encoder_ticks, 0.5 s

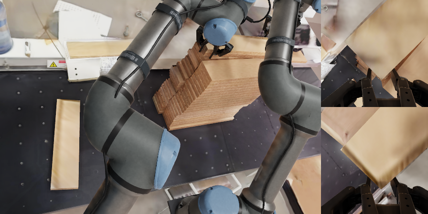R joints -116 -127 -30 -119 92 -161, 569 -715 386, -8 7 -99, 72 69 -1, 39. L joints -134 -132 -28 -95 90 1, 494 -365 388, 18 -19 -96, -71 -70 0, 39. Camera -100 216 1007, 47 -41 -78, -27 -91 32
732,601,1705,697,3090,220,39,520,545,1730,971,3070,2055,39

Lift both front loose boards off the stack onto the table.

732,612,1684,706,3093,223,39,521,536,1742,965,3069,2059,39
